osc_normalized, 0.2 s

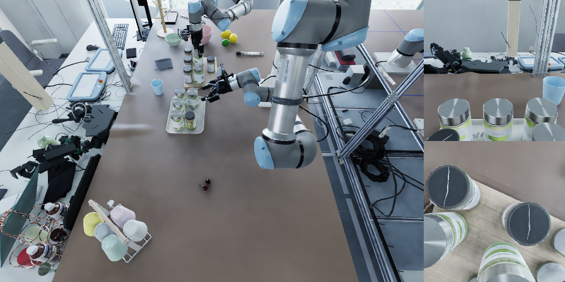R 516 -203 156, -1 -1 -100, 49 -87 0, 65. L 465 208 177, 91 1 -42, 1 -100 0, 86. Camera 363 1110 1018, 3 -57 -82, -100 -4 -1

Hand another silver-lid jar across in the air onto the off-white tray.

[0.000, 0.004, 0.049, 0.002, 0.000, 0.036, 0.44, 0.001, -0.001, 0.002, 0.000, 0.000, 0.000, -0.97]
